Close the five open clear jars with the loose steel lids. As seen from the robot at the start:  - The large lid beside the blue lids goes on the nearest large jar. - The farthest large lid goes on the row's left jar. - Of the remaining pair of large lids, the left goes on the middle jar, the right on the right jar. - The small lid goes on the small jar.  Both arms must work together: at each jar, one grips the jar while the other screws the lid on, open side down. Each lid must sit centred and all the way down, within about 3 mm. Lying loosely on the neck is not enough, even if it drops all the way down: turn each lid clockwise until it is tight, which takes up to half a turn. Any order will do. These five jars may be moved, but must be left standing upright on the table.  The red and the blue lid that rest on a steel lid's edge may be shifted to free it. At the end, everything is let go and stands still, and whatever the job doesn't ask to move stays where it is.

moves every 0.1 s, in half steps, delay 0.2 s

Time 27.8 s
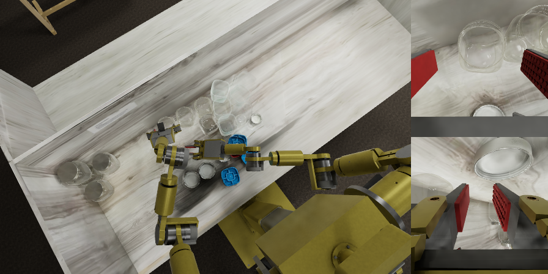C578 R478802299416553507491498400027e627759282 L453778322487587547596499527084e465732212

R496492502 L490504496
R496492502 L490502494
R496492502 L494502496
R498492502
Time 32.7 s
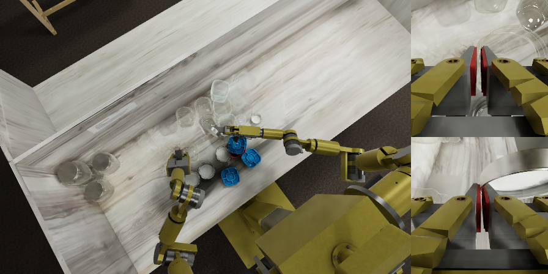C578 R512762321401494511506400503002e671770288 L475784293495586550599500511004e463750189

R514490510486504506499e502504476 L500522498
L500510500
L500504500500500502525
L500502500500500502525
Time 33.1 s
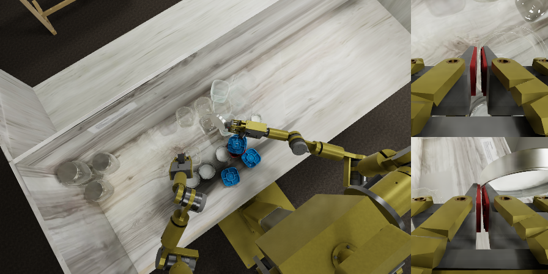C578 R515758323402490516512402516002e674771282 L476788292496586551599499511004e464753185

L500500500500502500521
L500500500500502500505
hold
hold
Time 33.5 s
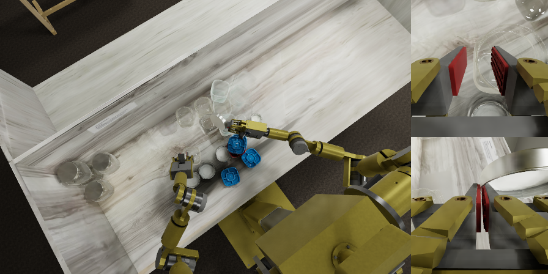C578 R515758324402490516512402516002e674771282 L476789292495586550600500510027e464753185

hold
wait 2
L500486500
L500474500
L506448514508506498500
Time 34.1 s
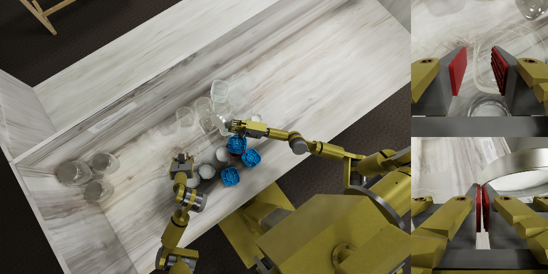C578 R515758323402490516512402516002e674771282 L476789291495587550600500510027e463752186

L514428528514514494500
L526416552530528490500
L536412572544538486500
L544414566546540484540
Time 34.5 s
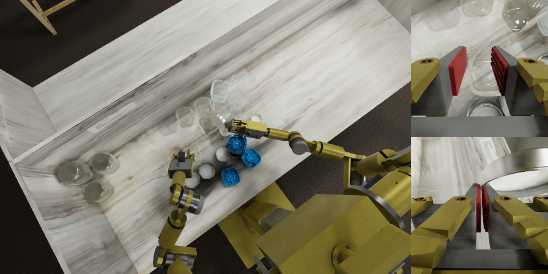C578 R515758323402490516512402516002e674771282 L480774299506579561600495496027e461751186

L550412560546542484540
L562412544546542484540
L570410532546542484527
L580412522546542484515
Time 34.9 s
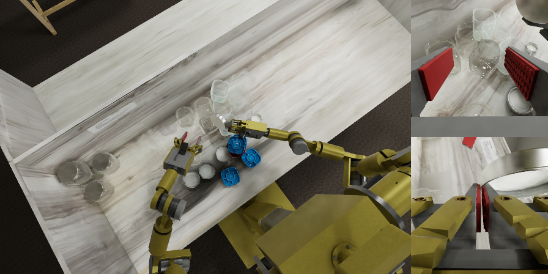C578 R515758323402490516512402516002e674771282 L493754311537551578592492461069e457750180

L582414514544540484507
L566444518530526488500
L548472528516514492500
L532492524506506496500
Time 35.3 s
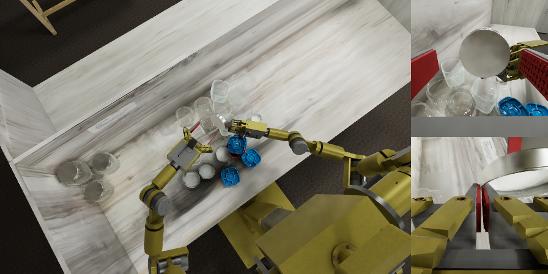C578 R515758323402490516512402516002e674771282 L507740314561525575578498438082e457750180

L520500520
L510502510
hold
hold
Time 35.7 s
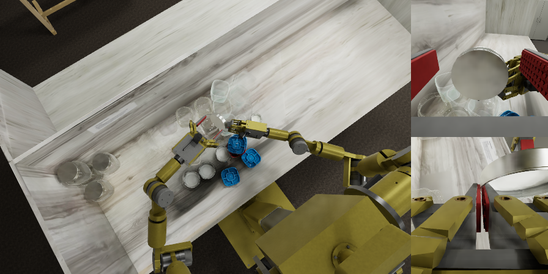C578 R515758323402490516512402516002e674771282 L513737319564519574576499434082e460750184

hold
L504504506500504500500
L510506512
L516508522500506498500
L524512528500508498500
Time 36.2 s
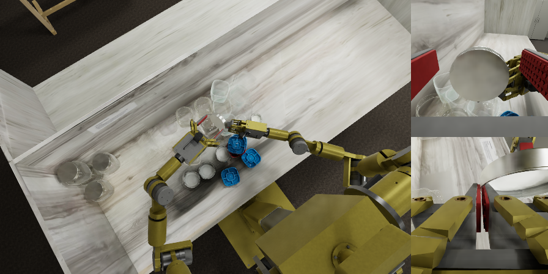C578 R515758323402490516512402516002e674771282 L514738320566519573575499433082e461750187

L522512524
L518516518
L510522508
L502524500
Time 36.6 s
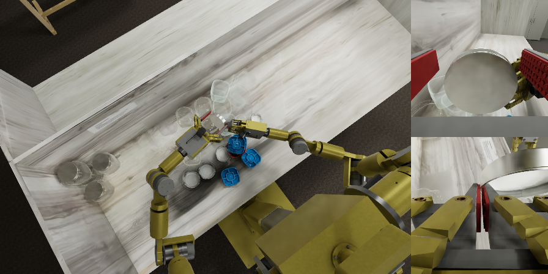C578 R515758323402490516512402516002e674771282 L518741325568519571572499431082e463749191

L498518498
L498512498
L498506498
hold
